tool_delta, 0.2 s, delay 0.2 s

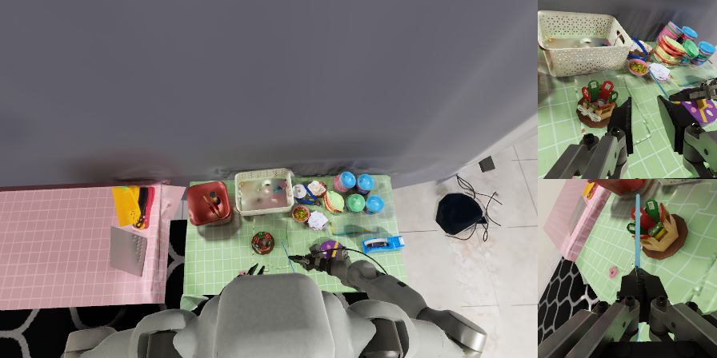R 70 1345 175, -81 53 24, 57 64 51, 3. L -49 1264 129, 44 50 75, 89 -33 -31, 24. Camera 1486, -1 93 36, 100 1 0

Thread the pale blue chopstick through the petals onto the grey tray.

R532478514503520529497 L500500500500500500501
